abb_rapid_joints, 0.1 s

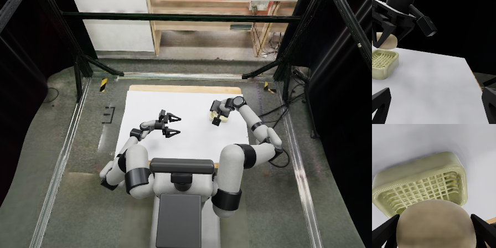R joints -36 44 -38 -91 -61 -39 -57, 523 -182 91, 29 8 -95, 31 94 17, 66. L joints 6 41 -13 -107 34 0 -74, 397 51 134, 0 -100 -1, -98 0 17, 89. Camera -193 -22 1206, 49 3 -87, 4 -100 -1
T_ROB_R: MoveAbsJ [-35.8,43.7,-38.1,-91.2,-60.9,-39.4,-57.3], vmax, fine, tool0;
T_ROB_R: g_MoveTo 66.1;
T_ROB_L: MoveAbsJ [6.2,41.1,-12.9,-107.2,33.8,-0.3,-74.0], vmax, fine, tool0;
T_ROB_L: g_MoveTo 89.4;

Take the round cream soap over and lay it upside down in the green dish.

T_ROB_R: MoveAbsJ [-38.9,38.5,-39.2,-86.1,-66.5,-40.5,-62.5], vmax, fine, tool0;
T_ROB_R: g_MoveTo 25.0;
T_ROB_L: g_MoveTo 89.7;
